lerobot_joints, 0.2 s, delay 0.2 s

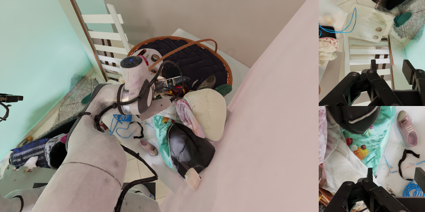R joints -12 -25 4 -142 -7 114 -35, 386 -334 301, -7 -14 -99, -48 87 -8, 66. L joints -32 -54 31 -151 31 128 -13, 422 266 406, 47 -7 -88, 16 99 0, 45. Camera 96 -374 975, 44 0 -90, -1 -100 0
{"right_j1.pos": -11.9, "right_j2.pos": -24.7, "right_j3.pos": 3.8, "right_j4.pos": -142.0, "right_j5.pos": -7.0, "right_j6.pos": 114.1, "right_j7.pos": -35.3, "right_grip.pos": 75, "left_j1.pos": -32.3, "left_j2.pos": -54.2, "left_j3.pos": 30.7, "left_j4.pos": -151.0, "left_j5.pos": 31.0, "left_j6.pos": 127.7, "left_j7.pos": -12.8, "left_grip.pos": 51}

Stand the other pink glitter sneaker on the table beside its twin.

{"right_j1.pos": -18.5, "right_j2.pos": -10.2, "right_j3.pos": 1.6, "right_j4.pos": -118.4, "right_j5.pos": -4.2, "right_j6.pos": 107.1, "right_j7.pos": -14.3, "right_grip.pos": 75, "left_j1.pos": -32.3, "left_j2.pos": -54.2, "left_j3.pos": 30.7, "left_j4.pos": -151.0, "left_j5.pos": 31.0, "left_j6.pos": 127.7, "left_j7.pos": -12.8, "left_grip.pos": 50}
